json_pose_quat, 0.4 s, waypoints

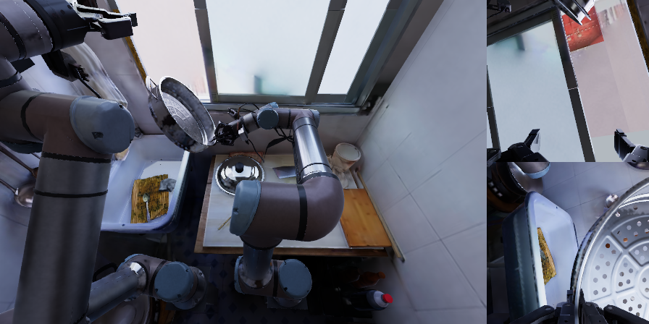R 520 100 363, -12 91 -40, 17 42 89, 6. L 416 226 852, 95 -31 -10, 32 92 24, 88. Camera -88 -40 945, 63 0 -77, -2 -100 -1
{"right": {"position": [0.520, 0.100, 0.363], "rotation": [0.099, -0.040, -0.836, -0.538], "gripper": 0.006}, "left": {"position": [0.416, 0.226, 0.852], "rotation": [0.671, 0.205, 0.712, -0.024], "gripper": 0.088}}

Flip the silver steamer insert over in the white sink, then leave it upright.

{"right": {"position": [0.497, 0.132, 0.343], "rotation": [0.005, -0.212, -0.918, -0.336], "gripper": 0.000}, "left": {"position": [0.416, 0.225, 0.852]}}
